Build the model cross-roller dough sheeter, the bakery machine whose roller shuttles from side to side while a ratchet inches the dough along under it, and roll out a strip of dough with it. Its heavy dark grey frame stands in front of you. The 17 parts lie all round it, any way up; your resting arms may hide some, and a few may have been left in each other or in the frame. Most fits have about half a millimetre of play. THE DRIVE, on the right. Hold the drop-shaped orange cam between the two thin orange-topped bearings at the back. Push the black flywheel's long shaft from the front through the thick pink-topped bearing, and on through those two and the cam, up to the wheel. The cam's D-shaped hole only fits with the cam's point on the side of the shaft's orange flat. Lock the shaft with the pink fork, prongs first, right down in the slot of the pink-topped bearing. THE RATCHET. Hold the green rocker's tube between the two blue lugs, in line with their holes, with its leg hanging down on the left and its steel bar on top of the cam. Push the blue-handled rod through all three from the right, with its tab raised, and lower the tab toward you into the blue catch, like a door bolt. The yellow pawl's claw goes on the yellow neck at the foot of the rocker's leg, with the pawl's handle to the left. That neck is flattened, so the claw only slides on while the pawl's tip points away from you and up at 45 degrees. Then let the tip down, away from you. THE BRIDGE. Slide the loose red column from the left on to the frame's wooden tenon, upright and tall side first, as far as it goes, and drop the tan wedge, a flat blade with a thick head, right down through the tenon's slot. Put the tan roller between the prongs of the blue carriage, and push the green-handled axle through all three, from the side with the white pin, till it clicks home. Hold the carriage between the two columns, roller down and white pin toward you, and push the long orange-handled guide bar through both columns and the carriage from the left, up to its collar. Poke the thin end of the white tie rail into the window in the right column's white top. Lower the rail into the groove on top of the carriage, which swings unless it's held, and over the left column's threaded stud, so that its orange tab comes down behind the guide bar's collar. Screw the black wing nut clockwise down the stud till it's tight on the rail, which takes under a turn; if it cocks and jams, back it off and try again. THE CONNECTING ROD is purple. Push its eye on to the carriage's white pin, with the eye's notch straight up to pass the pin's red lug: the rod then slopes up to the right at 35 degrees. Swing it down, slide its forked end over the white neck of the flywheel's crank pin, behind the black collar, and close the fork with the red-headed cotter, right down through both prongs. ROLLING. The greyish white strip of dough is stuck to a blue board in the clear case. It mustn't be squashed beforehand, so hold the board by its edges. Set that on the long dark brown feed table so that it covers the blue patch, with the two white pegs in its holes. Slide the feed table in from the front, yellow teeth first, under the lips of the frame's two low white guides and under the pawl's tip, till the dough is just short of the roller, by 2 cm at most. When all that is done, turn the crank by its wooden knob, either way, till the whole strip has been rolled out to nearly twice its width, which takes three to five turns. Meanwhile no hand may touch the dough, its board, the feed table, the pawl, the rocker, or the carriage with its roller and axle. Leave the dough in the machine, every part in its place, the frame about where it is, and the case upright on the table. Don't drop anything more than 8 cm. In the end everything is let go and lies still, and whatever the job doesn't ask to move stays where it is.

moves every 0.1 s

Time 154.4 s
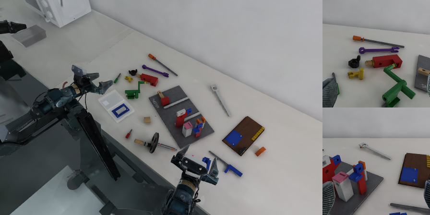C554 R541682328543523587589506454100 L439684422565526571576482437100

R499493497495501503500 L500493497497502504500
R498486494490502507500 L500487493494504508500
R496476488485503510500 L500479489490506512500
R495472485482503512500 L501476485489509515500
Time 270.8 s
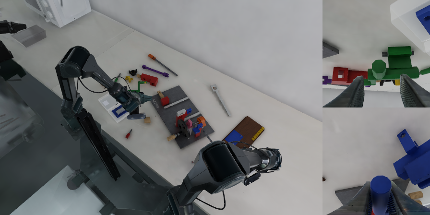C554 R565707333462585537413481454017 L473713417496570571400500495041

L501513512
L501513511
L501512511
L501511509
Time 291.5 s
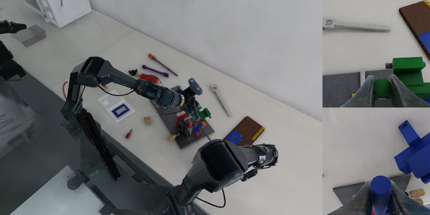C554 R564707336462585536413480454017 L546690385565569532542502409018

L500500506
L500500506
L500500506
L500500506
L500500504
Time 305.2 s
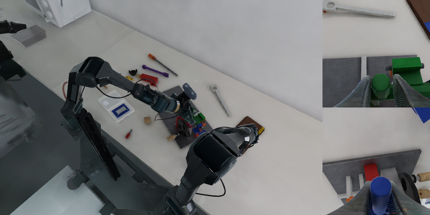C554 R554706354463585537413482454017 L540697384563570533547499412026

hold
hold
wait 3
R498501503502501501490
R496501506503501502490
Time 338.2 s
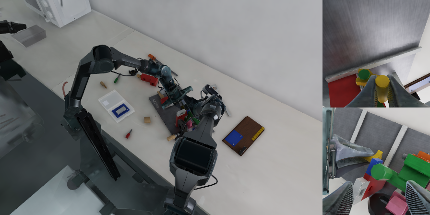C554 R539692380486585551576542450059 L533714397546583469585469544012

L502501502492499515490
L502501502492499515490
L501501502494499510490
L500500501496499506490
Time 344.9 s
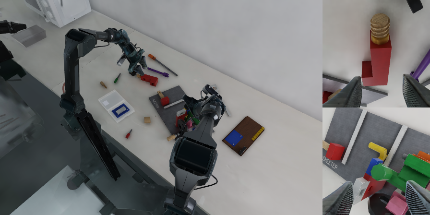C554 R539692380486585551576542450059 L481712461547587484534499594046

L498505500
L498505501
L499504500
L499503500
hold
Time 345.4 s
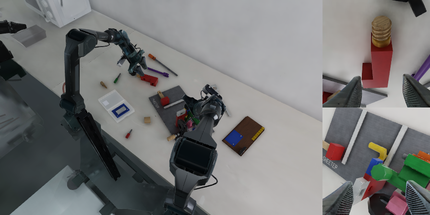C554 R539692380486585551576542450059 L481713461547586483533501594046

hold
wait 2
L505509498
L509517497
L507516498
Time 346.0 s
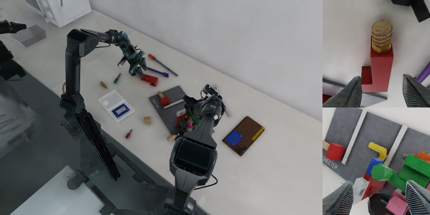C554 R539692380486585551576542450059 L481716461548586483532501595046

L509516497
L510514495
L511514494
L510513494
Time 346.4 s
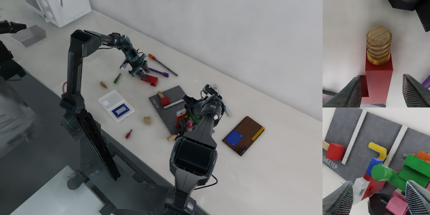C554 R539692380486585551576542450059 L484721461548586483532501595046

L508511495
L507509495
L507508495
L507508494
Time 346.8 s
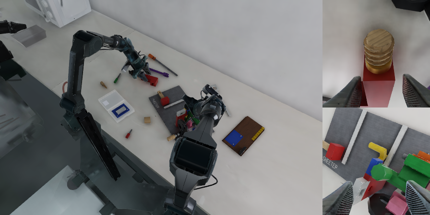C554 R539692380486585551576542450059 L485724460548586483532501595046

L507508494
L506506495
L504504496
L503502496
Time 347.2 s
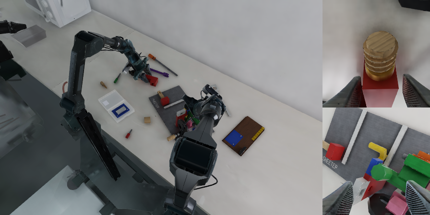C554 R539692380486585551576542450059 L486726460548586483532501595046

L503500496
L503500496
L503500496
L502500497
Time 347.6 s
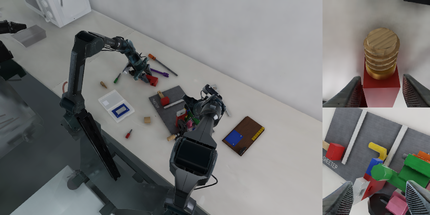C554 R539692380486585551576542450059 L487726459548586483533501595046

L501500498
hold
hold
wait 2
L500500500500500500460
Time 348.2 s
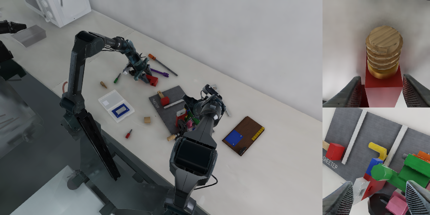C554 R539692380486585551576542450059 L487726459547586483533501594039

L500500500500500500460
L500500500500500500468
L500500500500500500476
L500500500500500500476
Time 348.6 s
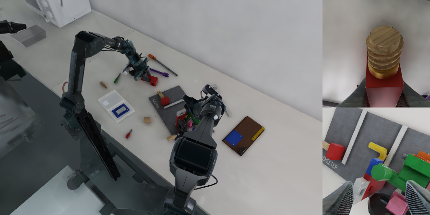C554 R539692380486585551576542450059 L487726459547586483533501594024

L500500500500500500476
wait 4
R491493500501504505500 L500489500
R482486501503508509500 L500478500
R472480501502513515500 L501472498505504500490
R466477501502516517500 L504468497509509500490
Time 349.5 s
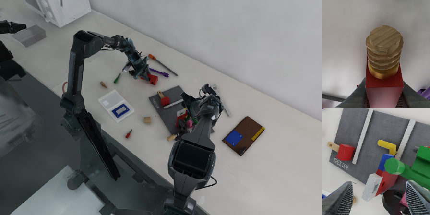C554 R534688381483583553566550444059 L487722459546587484534499594024

R469484511499518518500 L506472496515514500490
R473493520496519518500 L507478494518516501490
R480498532496517517500 L506484495519516500490
R485503540496515517500 L505487497519514500490
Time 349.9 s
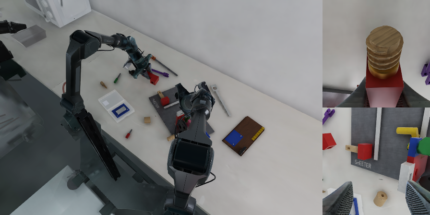C554 R526686388478581554543558431059 L489717455543590490549485586024

R489504538497512514500 L504489500516512500490
R488504538498511514500 L504489501516512500490
R486504539498511514500 L505488501516512500490
R487503537498510514500 L504489500515511500490
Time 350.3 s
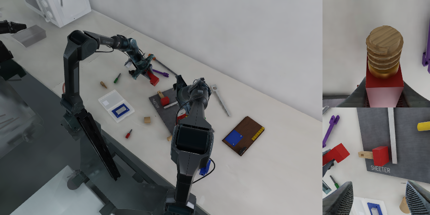C554 R522689400472580554525560424059 L490715454542591498560474575024

R486504538498510515500 L505488500516512499490
R484505539498510516500 L505488500517513499490
R484505534497509515500 L505489501516512499490
R482506532497508515500 L505488501518513499490
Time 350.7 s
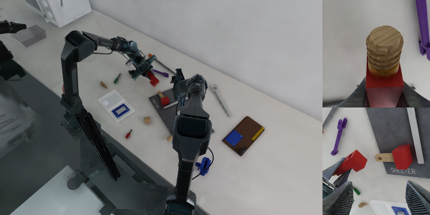C554 R518692412466576556506561421059 L491714453542591506569464562024

R482506531497508515500 L506488500520515499490
R486504521498505511500 L506487500522517500490
R491501510498502507500 L507486500523517500490
R495498502499500503500 L506486500523517499490
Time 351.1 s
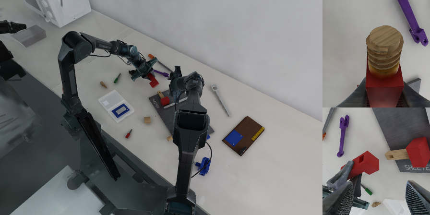C554 R514694419462574556496559419059 L492713451543589516579454540024

R496496501 L506486501523518499490
R497497500 L506486501523518499490
R497497500 L507486501523518499490
R498498500 L507486501524517499490
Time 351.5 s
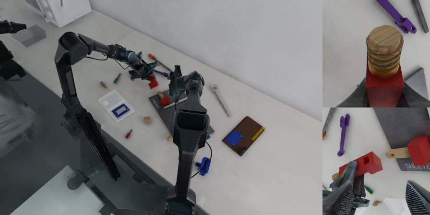C554 R514694419462574556495559419059 L493712449547585525585449514024

L506486502524517499490
L506486502524517499490
L506487502524518499490
L506487503523517499490
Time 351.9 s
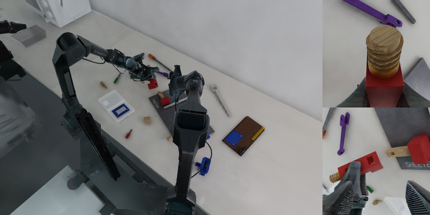C554 R513693419461574556495559419059 L493711447551579534586451485024

L505487503523517499490
L505487504523518498490
L506487503523519497490
L507487502522519497490
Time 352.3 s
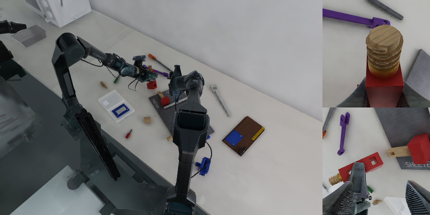C554 R513693419461573556495559419059 L493711447557572539581460457024

L506488503522517498490
L505489505523517498490
L505490505523517499490
L506493504523517499490
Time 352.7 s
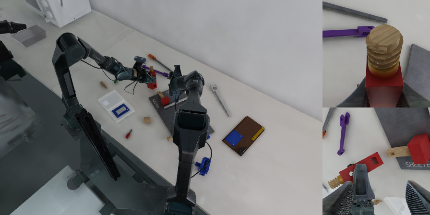C554 R513693419461574556495559419059 L494710446565564542570471435024

L506495503522517500490
L506497502522518499490
L507497501522518499490
L510498496519515499490
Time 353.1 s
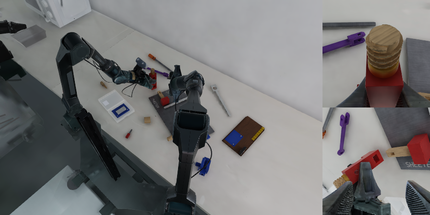C554 R513693419461574555495559419059 L495712445572557541556488418024

L511498493516512498490
L510498493511508498490
L510497493507504497490
L509496494504502497490
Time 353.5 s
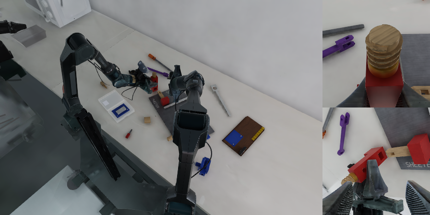C554 R513693419461574555495559419059 L497714442575553540548497413024

L509495495503500497490
L508495496502500497490
L508495495502500497490
L508495495502500497490
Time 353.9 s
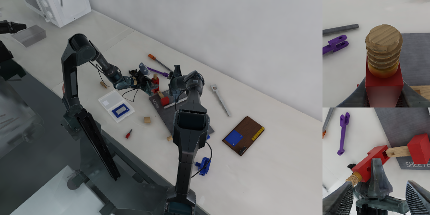C554 R513693419461574556495559419059 L499714439575553540548498412024

L507495497502500497490
L505494500502500497490
L504494502502500497490
L504493502502500497490
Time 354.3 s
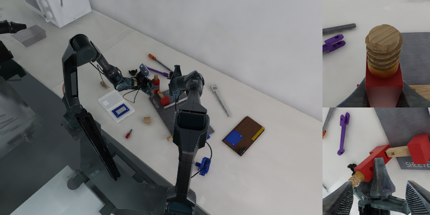C554 R513693419461574556495559419059 L499715438575553540548498412024

L504493502502500497490
L504493502502500497490
L504494502501500497490
L503496502
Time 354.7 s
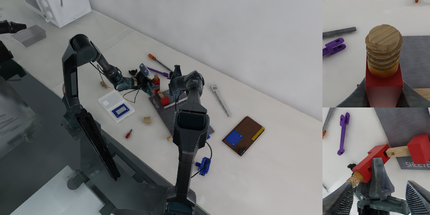C554 R513693419461574556495559419059 L500714439576551540548498412024

L502497501
L501498501
hold
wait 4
L501498501501500500490
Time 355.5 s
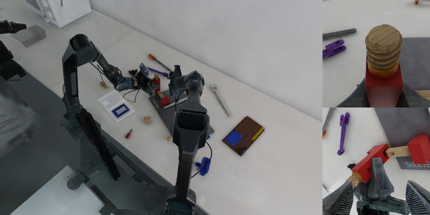C554 R513693419461573556495559419059 L500713439576551540548498412024

L501498501
L501498501
hold
hold
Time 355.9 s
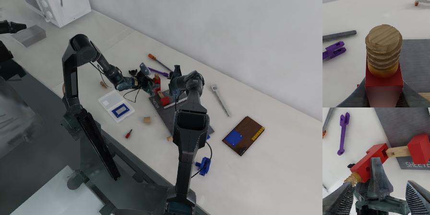C554 R513693419461573556495559419059 L500713439576550541548498412024

hold
hold
L499500499501500500490
L499499499
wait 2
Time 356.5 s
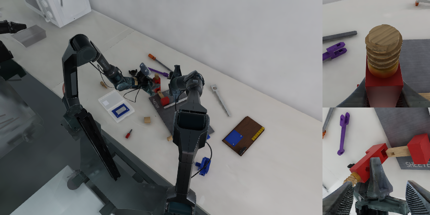C554 R513693419461573556495559419059 L500713439576550541548498412024

hold
hold
L501500496
L503500493
L504500492
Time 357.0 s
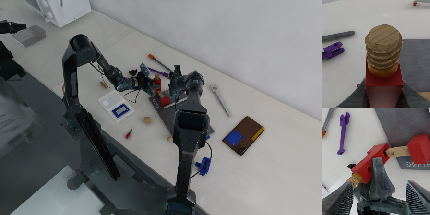C554 R513693419461573556495559419059 L501713438576550541548498412024

L503500493501501500490
L502500496
L501500497
L503500495
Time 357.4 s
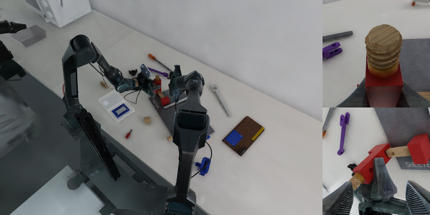C554 R513693419461573556495559419059 L501713437576550541548500412024

L504500493
L505500491
L506500489
L506500490
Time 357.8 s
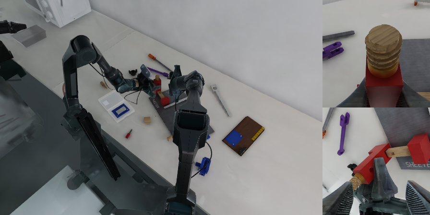C554 R513693419461573556495559419059 L501713437575550543550500413024

L506500490
L506500490499503499490
L506500490499503499490
L506500490499503499490
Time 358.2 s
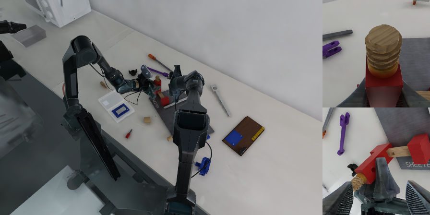C554 R513693419461573555495559419059 L502713435575550542549500413024

L505499494
L503498496
L500499502
L499499504
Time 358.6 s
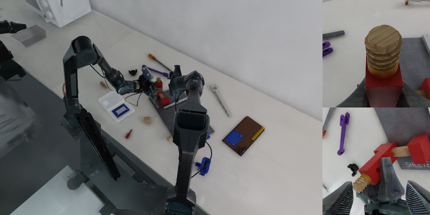C554 R513693419461573556495559419059 L503713433577550540547499412024

L499499504
L499499504
L499499504
L499499504
L499499504
L499499504
L499499503
L499499503
L501499499
L503500495
L505500492
L506500490
L507500488
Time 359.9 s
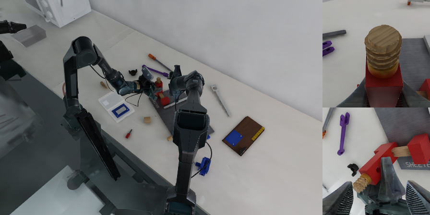C554 R513693419461573556495559419059 L503713433576550542549499413024

L508500487
L509500485
L510500483499503500490
L510500483499504500490
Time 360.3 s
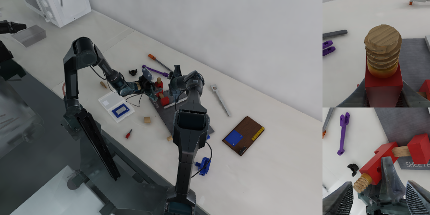C554 R513693419461573555495559419059 L503713433574550544551500414024

L510500483499504499490
L509500483498504499490
L509500483498505499490
L509500483498505499490
L509500483498504499490
L509500483498504499490
L509500483498505499490
L509500483498505499490
L509500483498505499490
L509500484498504499490
L509500484498504499490
L509500484498504499490
L509500484498504499490
L508500486498504499490
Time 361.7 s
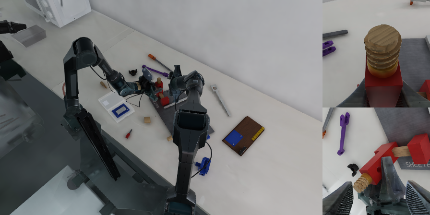C554 R513693419461573555495559419059 L503713433574550544551501414024

L506500488498504499490
L505500490498504499490
L504500492498504499490
L503500494498504499490
L502501496499503499490
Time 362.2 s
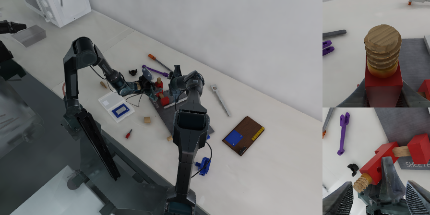C554 R513693419461573555495559419059 L504713432575550542549499413024

L501501498
L498501503
L496501506
L495501508
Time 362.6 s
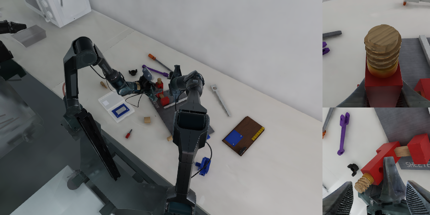C554 R513693419461573555495559419059 L504713431577550540547499412024

L495501508
L496501507
L496501506
L496501507
